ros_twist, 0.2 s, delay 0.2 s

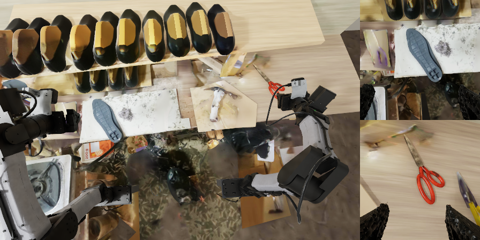R 390 -518 132, 74 -8 -67, 3 -99 16, 64. L 273 353 316, 49 0 -87, -1 -100 -1, 94. Camera 67 -20 878, 30 -2 -96, -6 -100 0

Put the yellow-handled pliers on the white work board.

right_twist: {linear: {x: -0.019, y: 0.029, z: -0.039}, angular: {x: 0.26, y: 0.18, z: 0.06}}
right_gripper: {position: 0.063}
left_twist: {linear: {x: 0.000, y: 0.000, z: 0.000}, angular: {x: 0.00, y: 0.00, z: 0.00}}
left_gripper: {position: 0.094}
